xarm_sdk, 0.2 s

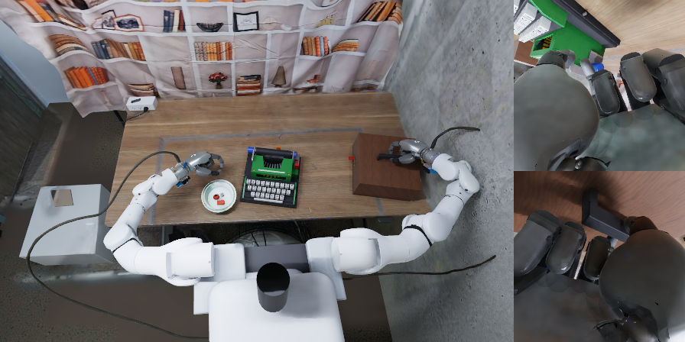R 491 -573 148, 7 34 -94, -98 20 0, 14, tips -44 -152 231, -44 -175 231, -14 -138 140, 5 -143 133, 20 -150 124. L 497 175 126, -14 -69 -71, 98 -20 0, 10, tips -61 157 217, -60 174 216, -32 150 130, -9 154 129, 2 168 111. Camera -173 44 1332, 47 -2 -88, -6 -100 -1
right.set_servo_cartesian([491.2, -573.4, 147.7, 179.8, 20.1, -101.9])
right.set_gripper_position(130)
right.move_thumb(-44.4, -151.9, 230.6)
right.move_index(-43.8, -174.8, 230.5)
right.move_middle(-14.2, -138.3, 140.1)
right.move_ring(4.9, -143.2, 133.3)
right.move_little(20.4, -149.9, 123.8)
left.set_servo_cartesian([496.7, 174.5, 125.8, -180.0, 44.9, 78.5])
left.set_gripper_position(93)
left.move_thumb(-60.6, 157.3, 216.8)
left.move_index(-59.8, 174.4, 216.1)
left.move_middle(-32.4, 150.2, 130.1)
left.move_ring(-9.5, 153.7, 128.6)
left.move_little(2.3, 168.0, 110.9)

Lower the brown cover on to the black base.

right.set_servo_cartesian([490.7, -572.8, 160.6, 179.6, 20.1, -101.9])
right.set_gripper_position(0)
right.move_index(-43.8, -174.7, 230.5)
left.set_servo_cartesian([496.6, 174.4, 125.7, -180.0, 44.9, 78.4])
left.set_gripper_position(120)
left.move_thumb(-60.5, 157.4, 216.7)
left.move_index(-59.7, 174.3, 216.1)
left.move_middle(-32.4, 150.2, 130.2)
left.move_little(2.2, 168.1, 110.8)
